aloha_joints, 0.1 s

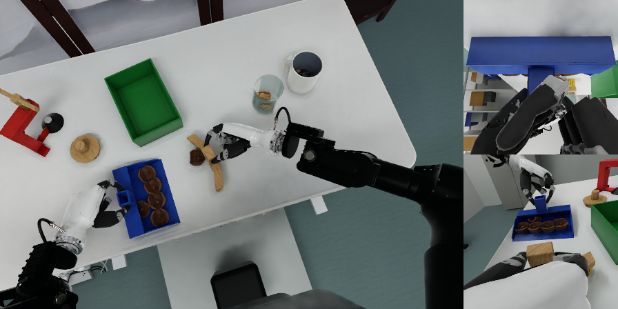R joints 45 -25 18 78 -56 1 -4, 404 -17 84, -26 91 -33, 96 20 -20, 37, tips -18 136 187, -13 184 188, -25 143 149, -46 147 143, -68 151 138. L joints -70 56 30 -113 63 40 20, 353 201 70, 6 -76 -64, 100 7 1, 34, tips 44 115 189, 44 187 194, 49 130 148, 69 135 140, 89 138 129. Camera 191 -17 810, 26 -7 -96, -26 -96 0
[-1.218, 0.973, 0.518, -1.967, 1.108, 0.690, 0.349, 0.35, 0.044, 0.115, 0.189, 0.044, 0.187, 0.194, 0.049, 0.130, 0.148, 0.069, 0.135, 0.140, 0.089, 0.138, 0.129, 0.782, -0.436, 0.311, 1.366, -0.969, 0.023, -0.064, 0.39, -0.018, 0.136, 0.187, -0.013, 0.184, 0.188, -0.025, 0.143, 0.149, -0.046, 0.147, 0.143, -0.068, 0.151, 0.138]

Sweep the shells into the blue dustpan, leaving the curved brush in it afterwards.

[-1.218, 0.973, 0.518, -1.967, 1.108, 0.690, 0.349, 0.13, 0.044, 0.115, 0.189, 0.044, 0.186, 0.194, 0.049, 0.130, 0.148, 0.069, 0.135, 0.140, 0.089, 0.138, 0.129, 0.776, -0.372, 0.299, 1.427, -0.980, -0.057, -0.150, 0.14, -0.018, 0.135, 0.187, -0.013, 0.184, 0.188, -0.025, 0.143, 0.149, -0.046, 0.147, 0.143, -0.068, 0.151, 0.138]
